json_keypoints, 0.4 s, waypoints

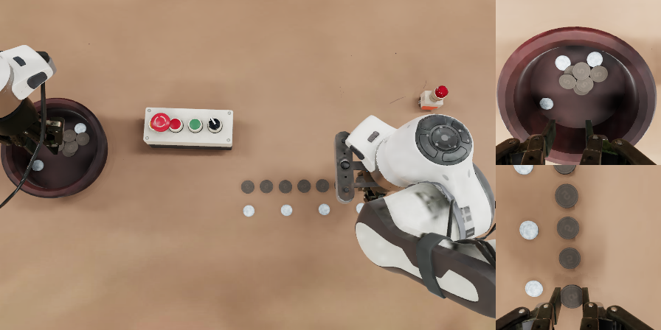R 398 -368 36, 1 0 -100, 100 3 1, 28. L 439 260 111, -23 0 -97, 3 -100 -1, 38. Camera 267 -113 892, 18 -2 -98, 2 -100 2
{"right": {"points": [397.3, -368.3, 156.2, 374.2, -369.0, 36.1, 421.7, -367.4, 36.4]}, "left": {"points": [466.5, 260.2, 227.5, 440.1, 231.3, 110.5, 438.2, 288.9, 110.8]}}

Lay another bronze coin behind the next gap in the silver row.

{"right": {"points": [393.6, -369.6, 156.4, 383.9, -370.1, 36.4, 404.1, -369.4, 36.5]}, "left": {"points": [466.5, 260.2, 227.5, 440.1, 231.3, 110.5, 438.2, 289.0, 110.8]}}
